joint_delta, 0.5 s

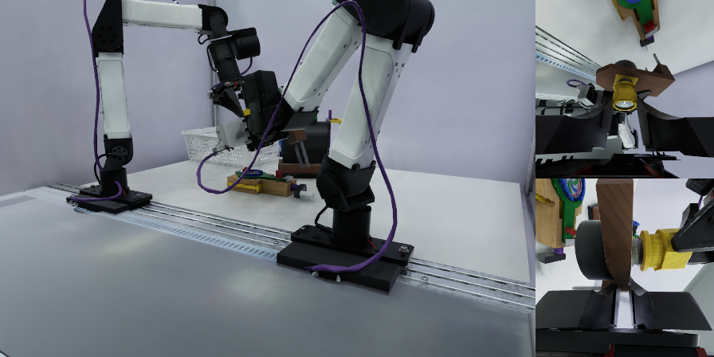R joints 74 73 23 35 46 -97, 221 -45 190, 87 46 -18, 1 35 94, 14. L joints -41 89 87 -73 16 -102, 198 33 222, 0 -37 -93, 86 -47 19, 44. Camera -598 -497 284, 83 50 -23, 51 -86 0

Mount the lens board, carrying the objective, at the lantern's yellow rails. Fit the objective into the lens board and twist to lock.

R500501500499500499486 L498509500501500500456
